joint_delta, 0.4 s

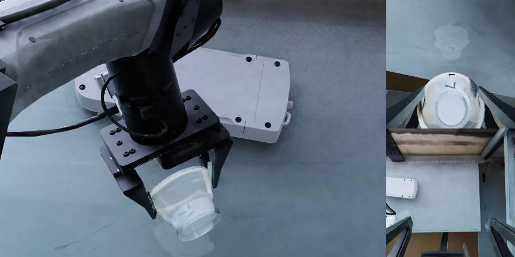R joints -13 78 99 -83 -6 -11, 283 -275 308, 48 0 -88, 0 -100 0, 98. L joints -30 114 81 -71 25 -59, 231 12 55, -41 -26 -87, 52 -85 0, 67. Camera 1 -1 719, 41 0 -91, 7 -100 3

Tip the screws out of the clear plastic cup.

L500492514448529513497
